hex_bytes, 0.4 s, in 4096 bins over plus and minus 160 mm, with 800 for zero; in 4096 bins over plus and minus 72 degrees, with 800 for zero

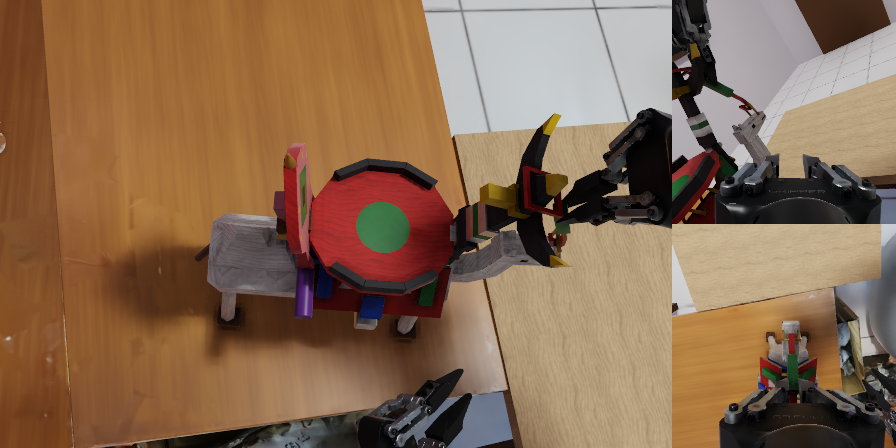R 282 577 237, -31 95 1, -4 0 -100, 12. L 211 680 101, 69 32 66, 43 55 -72, 26. Camera 872, 13 93 35, 99 -14 0

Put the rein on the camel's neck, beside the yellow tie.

8408018477FB85C800FFF800800800800800800BD4
